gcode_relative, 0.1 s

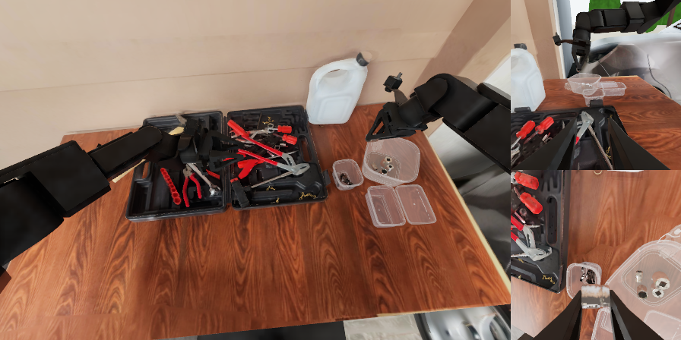R 577 -268 143, 11 38 -92, 22 -91 -35, 26. L 521 78 167, -1 -100 1, -100 1 0, 32. Base. Camera 214 21 617, 49 3 -87, 0 -100 -4

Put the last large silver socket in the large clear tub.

T1 G91 G1 X3.6 Y-15.8 Z-1.3 A-5.2 B-1.1 C0.6 S11.0
T2 G91 G1 X0.0 Y5.9 Z-0.5 A0.0 B0.0 C0.0 S31.7
